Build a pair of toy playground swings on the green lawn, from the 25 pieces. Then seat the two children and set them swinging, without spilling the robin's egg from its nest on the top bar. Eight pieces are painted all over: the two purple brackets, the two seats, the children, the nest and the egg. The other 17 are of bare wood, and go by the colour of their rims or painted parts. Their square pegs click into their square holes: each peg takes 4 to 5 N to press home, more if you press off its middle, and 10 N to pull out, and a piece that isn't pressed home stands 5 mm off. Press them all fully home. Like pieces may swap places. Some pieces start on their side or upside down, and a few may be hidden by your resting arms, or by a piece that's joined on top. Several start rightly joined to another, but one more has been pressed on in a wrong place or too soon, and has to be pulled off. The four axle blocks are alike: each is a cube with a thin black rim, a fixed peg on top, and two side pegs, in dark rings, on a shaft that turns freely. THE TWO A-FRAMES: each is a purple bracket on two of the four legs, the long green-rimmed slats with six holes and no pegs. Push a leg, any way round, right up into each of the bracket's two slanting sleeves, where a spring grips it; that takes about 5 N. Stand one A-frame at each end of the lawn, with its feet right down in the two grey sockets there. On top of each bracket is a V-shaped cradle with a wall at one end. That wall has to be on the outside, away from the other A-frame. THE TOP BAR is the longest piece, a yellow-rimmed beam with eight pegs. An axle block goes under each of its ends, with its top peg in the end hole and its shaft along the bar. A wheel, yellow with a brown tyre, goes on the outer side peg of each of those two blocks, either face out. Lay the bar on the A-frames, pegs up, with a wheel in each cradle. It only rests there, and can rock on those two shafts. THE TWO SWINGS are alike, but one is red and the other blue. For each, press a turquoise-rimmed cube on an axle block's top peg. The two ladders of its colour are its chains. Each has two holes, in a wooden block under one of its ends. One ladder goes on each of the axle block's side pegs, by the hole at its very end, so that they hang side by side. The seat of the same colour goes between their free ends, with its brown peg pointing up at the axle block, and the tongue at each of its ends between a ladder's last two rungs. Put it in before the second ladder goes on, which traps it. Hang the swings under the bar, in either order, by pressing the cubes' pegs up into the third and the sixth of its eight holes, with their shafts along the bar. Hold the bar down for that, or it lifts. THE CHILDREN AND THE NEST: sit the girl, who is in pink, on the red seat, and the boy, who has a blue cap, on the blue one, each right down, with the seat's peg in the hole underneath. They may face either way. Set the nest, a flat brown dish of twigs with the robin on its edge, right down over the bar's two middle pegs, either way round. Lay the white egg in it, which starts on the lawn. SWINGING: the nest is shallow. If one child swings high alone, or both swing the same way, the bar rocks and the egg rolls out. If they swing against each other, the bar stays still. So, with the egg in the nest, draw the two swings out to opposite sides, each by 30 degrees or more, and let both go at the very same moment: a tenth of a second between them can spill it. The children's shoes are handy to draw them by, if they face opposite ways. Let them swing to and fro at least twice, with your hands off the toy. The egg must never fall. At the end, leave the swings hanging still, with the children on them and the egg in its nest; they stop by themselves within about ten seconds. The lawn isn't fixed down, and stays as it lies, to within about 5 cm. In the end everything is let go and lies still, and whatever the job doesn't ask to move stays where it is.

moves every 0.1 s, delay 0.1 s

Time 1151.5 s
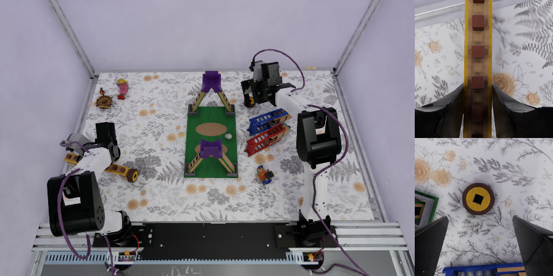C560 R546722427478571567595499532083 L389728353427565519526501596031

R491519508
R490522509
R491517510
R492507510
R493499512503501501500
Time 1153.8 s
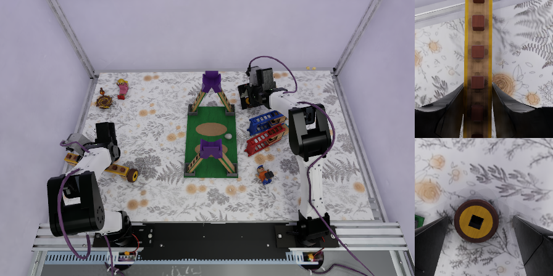C560 R543735433478571567595500531083 L389728353427565519526501596031

R499497499
R500497499
R500497499
R500497499
R500497500
R500497499
R500497499
R500497500
R500497499
R500497499
R500497500
R500497500
R500497500
R500497500
R500497500
R500498500
R500498500
hold
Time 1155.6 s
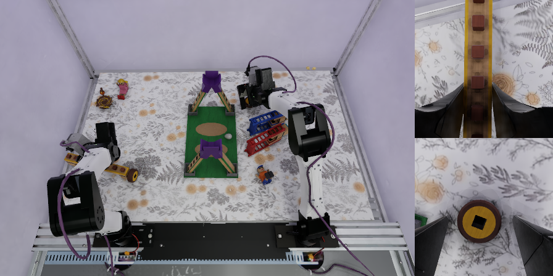C560 R543735433478571567595501531083 L389728353427565519526501596031

hold
R498498499501500500460
R497498499501500500460
R497498499501500500460
R498498499501500500460
R500498500501500500460
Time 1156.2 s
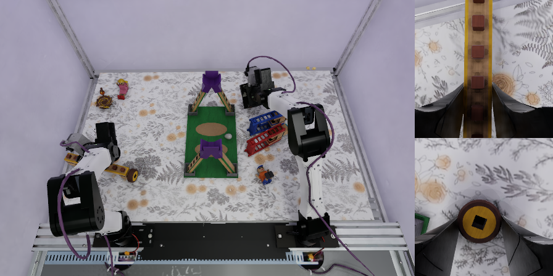C560 R542735432478571566595501531052 L389728353427565519526501596031

R501498500501500500460
R501498500
R501498500
R501498500
R501498500
R501498500
R501498500
hold
R501499500
hold
R501498500
R501498500
hold
R501498500
R501498500
hold
R501498500
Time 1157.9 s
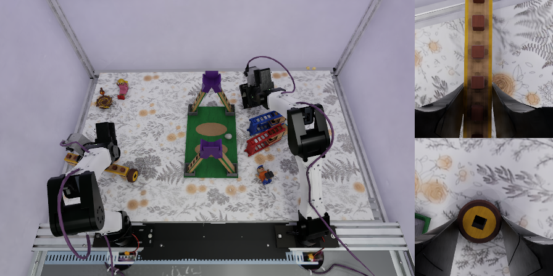C560 R542735433478571567595501531052 L389728353427565519526501596031

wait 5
R501492500 L500493500
R501484499 L500485500
R501472500 L500473500501501500490
R500459501 L500465497501503500490
R497447505504500502490 L506468494502508501490
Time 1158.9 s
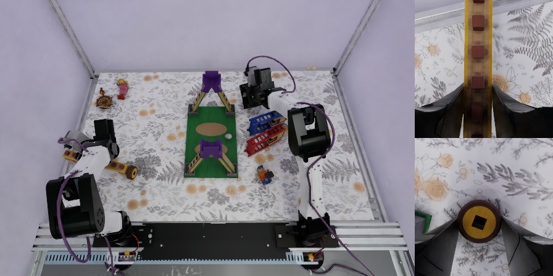C560 R542732431478572566595501531052 L388721355426564523527497596031

R494439508507499504490 L511475492501514501490
R494443507507499505490 L514485492500516500490
R491444504505498506490 L519492491499519500490
R489446500504498507490 L523499490498519500490
R487447496502497508490 L526501492498520500490
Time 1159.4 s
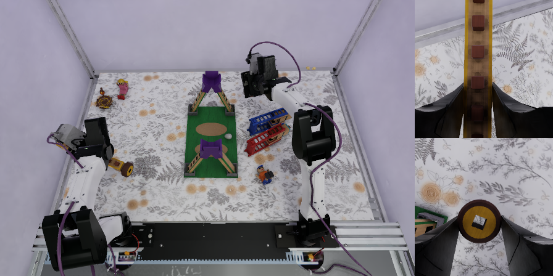C560 R541714434476566571595501532052 L391708354429558539540488591031

R486445491501496510490 L529498495500521500490
R484442488501496511490 L530498494500520501490
R483443486500495511490 L531500493500520501490
R483445482499495511490 L533501493500520501490
R482446480499494511490 L534502493500520501490
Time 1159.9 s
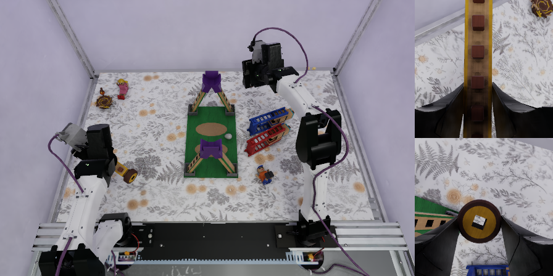C560 R538696432468561572594509534052 L401700353438551559559481578031

R483450476498494511490 L534503493499519501490
R482451473497494511490 L535503493499519501490
R482450471497494511490 L535503493499518502490
R482451470497493511490 L534503493500518502490
R482453467496493511490 L533502493500517502490
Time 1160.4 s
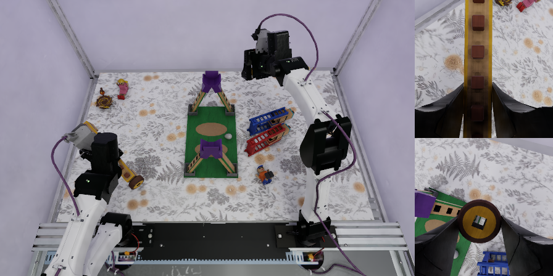C560 R534680425459558570591518537052 L415694352454544577576474560031

R482454465495493511490 L530502493500515503490
R483456464495493511490 L528502494501514504490
R483458461494492511490 L527500494502513504490
R484459459494492511490 L526498495503512504490
R484460459493492511490 L525498495502511504490
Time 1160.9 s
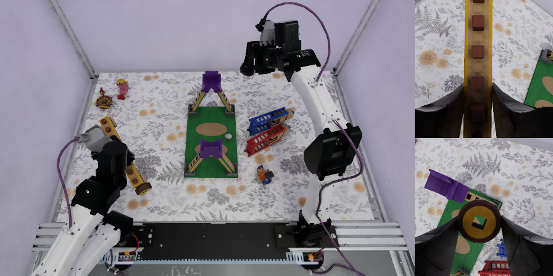C560 R531666414450556566587529541052 L427689350471538588587472541031

R485462457493492510490 L525497496503511504490
R485463455492492510490 L525495496504511504490
R486466454492492510490 L525491496505510503490
R487467452491492510490 L527489497506511503490
R488468450491492510490 L530486498507512503490
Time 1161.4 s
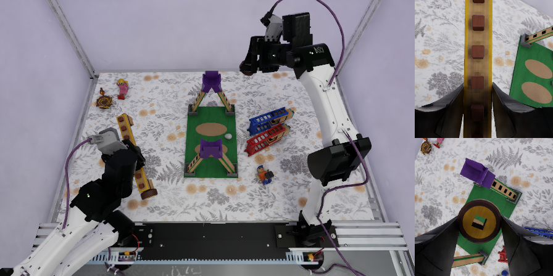C560 R528653402441554561581539544052 L439687347486534593593473523031

R488469450491492510490 L530483499508512502490
R488471449490492510490 L533479500510513501490
R489472448489492510490 L534477501510513501490
R489474449489492510490 L535477501510513500490
R490476447488492510490 L537477501510514500490
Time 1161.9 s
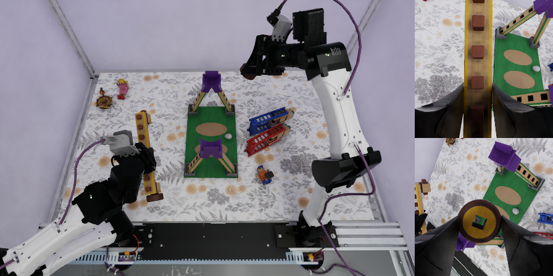C560 R527642387434552554575549545052 L451683345504526597597474503031

R490478445487491510490 L538477500510514500490
R491479445486491510490 L538477500510515500490
R491484445483491510490 L542475499511517500490
R490490445479491509490 L545474498512519501490
R491496454480492508490 L541478497510518500490
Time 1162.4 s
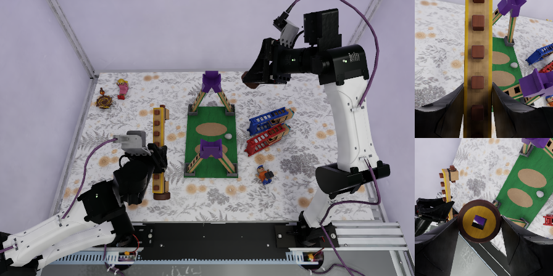C560 R526635370426552543567561542052 L463676345521516597596476484031

R489504467483494506490 L545478496511520500490
R488511479486495504490 L548477495511522500490
R488512486489496503490 L542480495510519500490
R488509491493496503490 L545480494510522500490
R488507494495497503490 L545477494512523500490
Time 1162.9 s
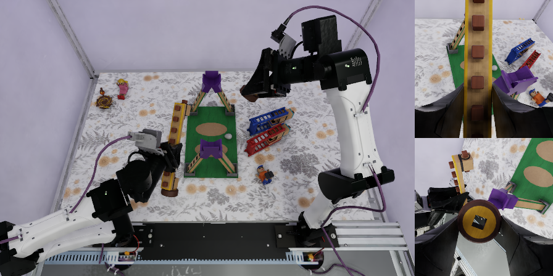C560 R524638362424555534565568534052 L475671344538508592592481464031

R489503495498497503490 L537478494510520499490
R491499496499497503490 L537477493511521498490
R493497499500497503490 L534476493511521498490
R495498500499498502490 L532475494511520497490
R495499500498498502490 L531476493511520497490
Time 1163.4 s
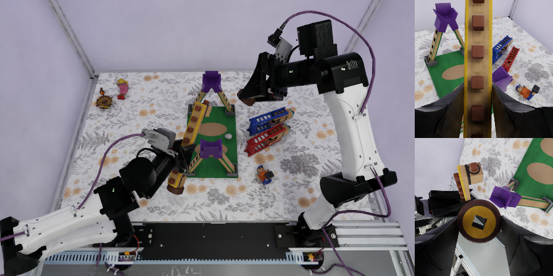C560 R522639361423555533564569535052 L485668343555502583583487445031

R495500500498498502490 L528476492510519497490
R495499500498498502490 L525475492510518496490
R495499500498498502490 L521475493510516496490
R495500500498498502490 L517477493509513496490
R495500500498498502490 L516478493509513496490
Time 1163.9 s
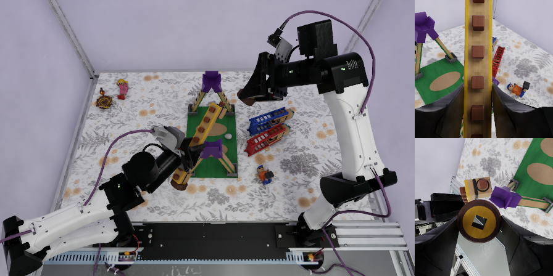C560 R522639361423555533564569535052 L492667343567500574574492433031

R495500500498498502490 L516477493509515496490
R495500499498498502490 L516477494510516496490
R495500499498498502490 L515478494510516496490
R495500499498498502490 L515479492510516496490
R495500499498497502490 L512480491509514496490
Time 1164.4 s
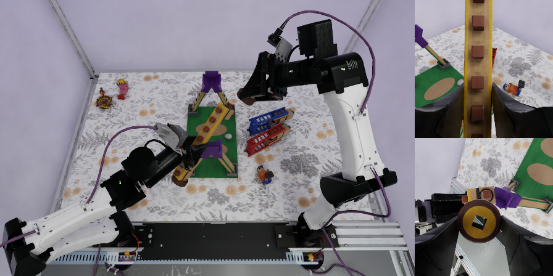C560 R522639361423554533564569534052 L494666343575498566566495425031

R495500499498497502490 L510482492508511496490
R496500499498497501490 L509483492507508496490
R496500499498497502490 L508484494506506496490
R495500499498497502490 L506486495506505496490
R495500499498497502490 L506486495506505497490
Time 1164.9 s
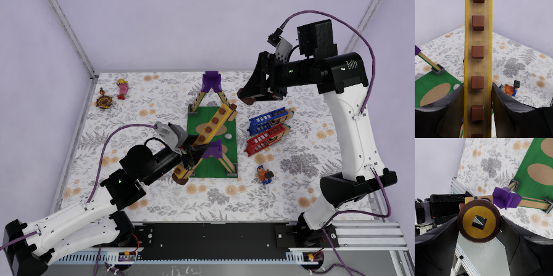C560 R522639361423554533564569534052 L495664342578496562562496422031

R495500499498497501490 L506486495505505497490
R496500499498497501490 L506487495505504497490
R496500499498497502490 L506487496505504497490
R496500499498497502490 L506487496505504497490
R495500499498497501490 L505487496505504497490
R496500499498498501490 L505487496505504497490
R496500499498498501490 L506487496505504497490
R496500499498498501490 L506487496505504496490
R496500499498498501490 L506487496505504496490
R496500499498498501490 L506487496505504496490
R496500499498498501490 L505487496505504497490
R497501499498498501490 L505488496504504497490
